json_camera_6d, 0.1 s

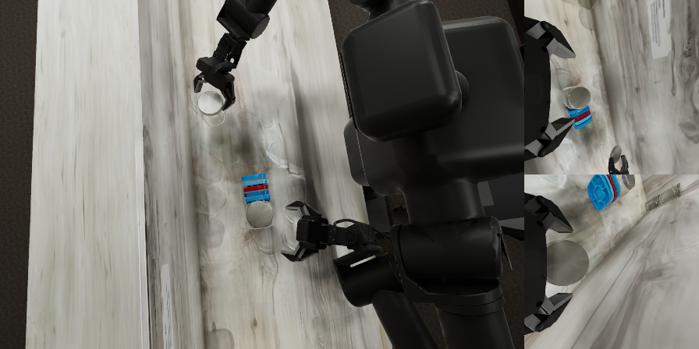R -180 -238 968, -43 74 51, -83 -55 11, 107. L 52 146 759, -76 4 64, 12 -97 20, 107. Camera 1024, 0 -19 -98
{"right": {"position": [-0.180, -0.238, 0.968], "rotation": [-0.367, 0.375, -0.851, -0.826, -0.552, 0.112], "gripper": 0.107}, "left": {"position": [0.052, 0.146, 0.759], "rotation": [-0.634, -0.226, -0.739, 0.119, -0.973, 0.195], "gripper": 0.107}}

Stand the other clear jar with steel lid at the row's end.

{"right": {"position": [-0.183, -0.234, 0.972], "rotation": [-0.364, 0.376, -0.852, -0.826, -0.554, 0.109], "gripper": 0.103}, "left": {"position": [0.052, 0.146, 0.759], "rotation": [-0.635, -0.226, -0.739, 0.120, -0.973, 0.196], "gripper": 0.107}}
